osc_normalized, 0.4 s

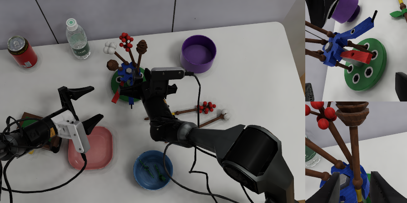R 435 -17 142, 90 20 -40, 6 -94 -33, 30. L 368 124 118, 50 -80 -33, -69 -14 -71, 85. Camera 17 -1 1018, 35 -4 -94, -12 -99 0

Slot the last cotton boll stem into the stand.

[-0.027, -0.052, 0.031, 0.287, 0.330, 0.069, 0.44, 0.000, 0.000, 0.000, 0.000, 0.000, 0.000, -0.59]
